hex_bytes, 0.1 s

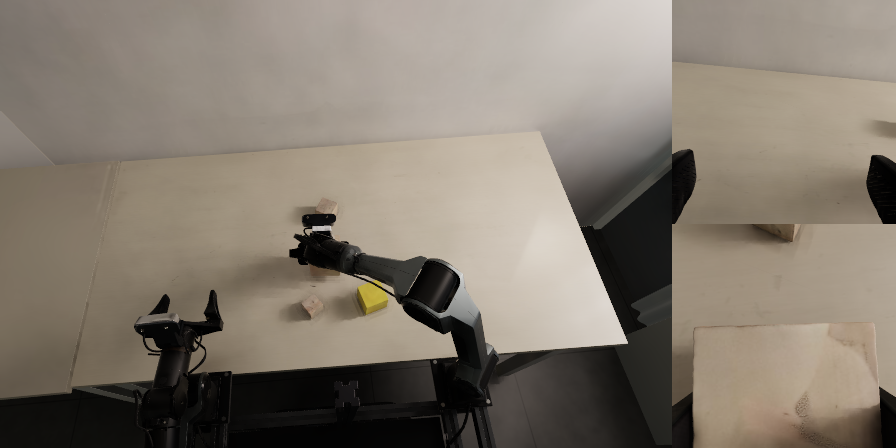R -34 932 445, 2 91 40, 100 -2 0, 79. L -324 827 285, -5 24 97, 99 -8 7, 100. Camera 1015, -1 87 50, 100 1 0

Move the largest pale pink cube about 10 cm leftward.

7D17D186C8008008005AC800800800800800800000
